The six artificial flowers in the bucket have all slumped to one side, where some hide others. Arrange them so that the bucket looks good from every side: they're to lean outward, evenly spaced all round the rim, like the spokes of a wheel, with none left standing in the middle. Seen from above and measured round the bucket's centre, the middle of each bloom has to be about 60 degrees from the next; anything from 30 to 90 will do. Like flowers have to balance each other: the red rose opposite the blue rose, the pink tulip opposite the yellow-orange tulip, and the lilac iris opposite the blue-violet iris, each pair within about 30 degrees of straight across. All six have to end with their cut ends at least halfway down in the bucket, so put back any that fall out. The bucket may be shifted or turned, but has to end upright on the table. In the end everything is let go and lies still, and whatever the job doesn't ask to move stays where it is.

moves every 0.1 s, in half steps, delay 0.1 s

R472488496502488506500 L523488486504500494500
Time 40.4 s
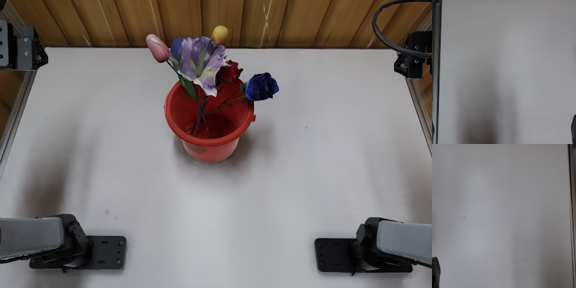C564 R590604337501588548600500499098 L412604343499587549600501500098

R444476491505478511500 L547474472509502490500
R422464489508470514500 L566464460511502485500
R411448494515466515500 L572456455512502482500
R410444492518466517500 L569456458511500480500
R409444490516468517500 L567456464511500478500
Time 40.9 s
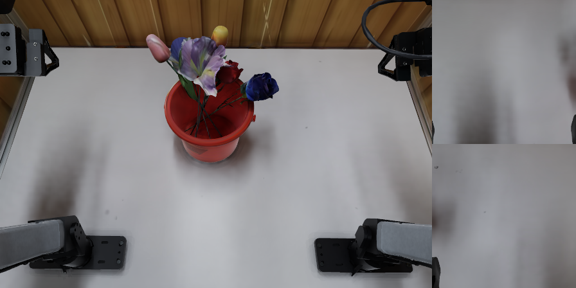C564 R579601335489587547599506512098 L421601337505586551600497497098

R408444486514468518500 L565450464512502478500
R408444486514470518500 L565446463512502476500
R431456490511478515500 L551452470511500480500
R431460490509480516500 L551454470509502479500
R424458490509478516500 L555454466509502479500
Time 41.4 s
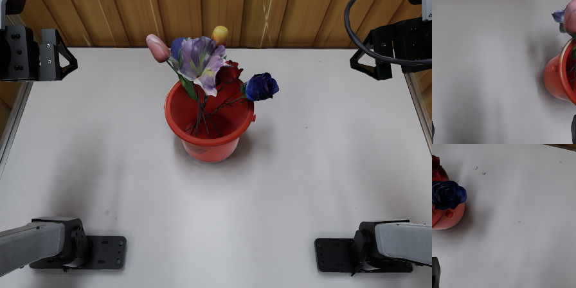C564 R563594333472583549594512533098 L433595331515583554599487493098

R413452488509472518500 L564448461510504476500
R435458490509480516500 L545456468509500481500
R435460490507480517500 L542456465509498479500
R426456489507476517500 L548456463508500477500
R419454488509474518500 L550452460510500476500
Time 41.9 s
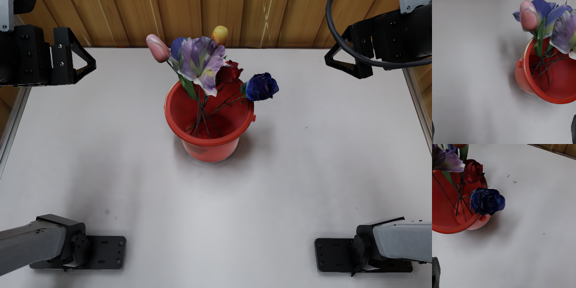C564 R550588331459579546587517547098 L445589325527579555596476487098

R437462489509480516500 L535458468509496481500
R449464491509484516500 L525462472508494482500
R452464494508484514500 L520464481506494482500
R454466493508484514500 L521464483506496482500
R458468493507486512500 L517466484508496484500
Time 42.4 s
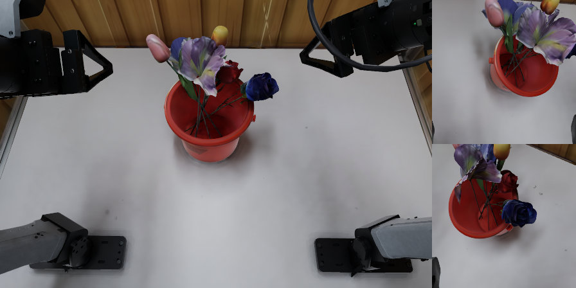C564 R539584330449575542579521558098 L453584319536575555593467484098

R465470493506488510500 L514470486507498486500
R469470493506490510500 L511470489507496486500
R472472494506490510500 L509472490508498488500
R472472496506492510500 L511472489508498488500
R472472496506490510500 L509470490508498488500
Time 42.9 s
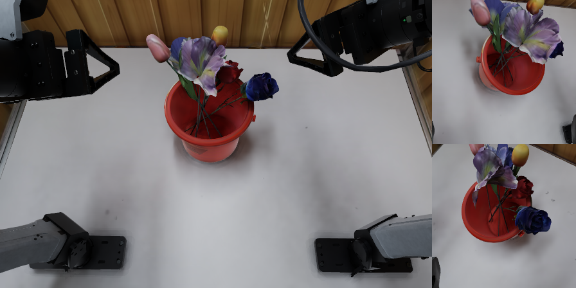C564 R534583329444573539574523563098 L456583317541573555591462483098

R474474495506492510500 L507472491508498488500
R481476497506494508500 L503474497507498491500
R485478495506496508500 L500476496508498492500
R488478496505496507500 L498478496506498493500
R490480496505496507500 L498478496506498493500
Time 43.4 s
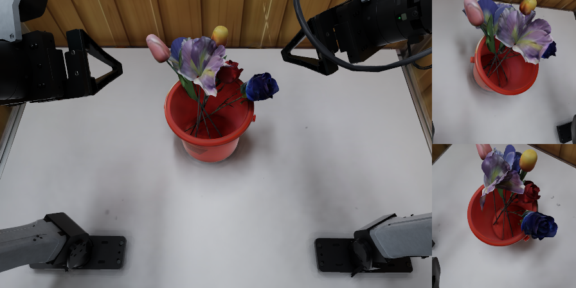C564 R531582329442572539572524565098 L458581316543572555590460482098

R490480498505496507500 L499478498506498493500
R492482497505496507500 L498480496507498495500
R492484497504496505500 L499486498505498496500
R495488498 L499490498
R497492499 L498494501
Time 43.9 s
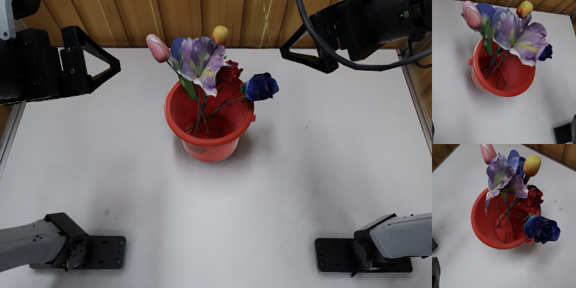C564 R530580329440570539571524566098 L458580315543570557589459482098

L500496500
hold
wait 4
R484514504493508503493
R469528509484516504493
R458548513473526507473
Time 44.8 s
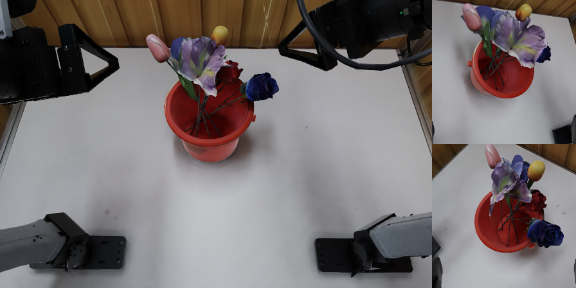C564 R528579329438568539570526567094 L458579315544569558589458482098

R458562519464536506476
R458568524459542506465
R459572526457544507476
R474556521468536502488
R480552519470532501489
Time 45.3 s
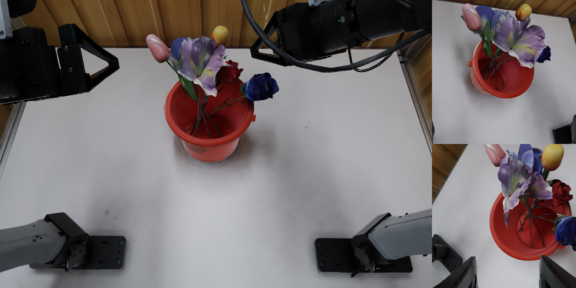C564 R517588331439571534576543549045 L458579315544569558589458482098

R479544517477530503489
R476548516477528503494
R484544513480524499500
R489540515481522497500
R491534515483520496500
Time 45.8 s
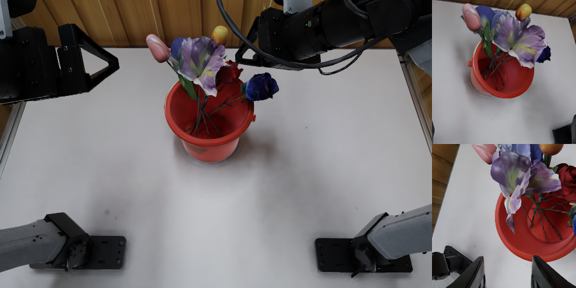C564 R511594333440574532580551531035 L458579315544569558589458482098

R491532515488518496500
R492526512490518498500
R494522511492516497500
R494526511490516496500
R493528514490516496500
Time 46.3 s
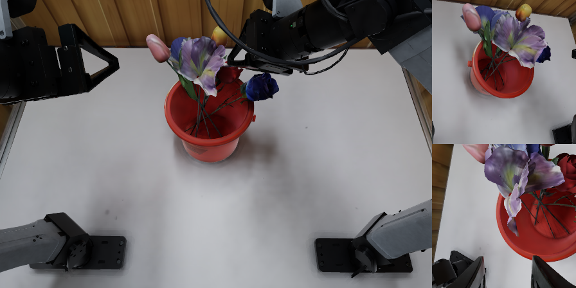C564 R508597334442576531582554521035 L458579315544569558589458482098

R496520512494512496500
R502512510498510496500
R504506509500508496500
R504506509501506497500
R504506509503506497500
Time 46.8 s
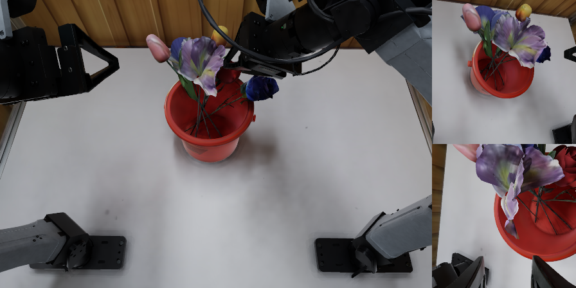C564 R507600334444577530583554515035 L458579315544569558589458482098

R505504507503504497500
R505506507
R504504505
R503504501
R503504501
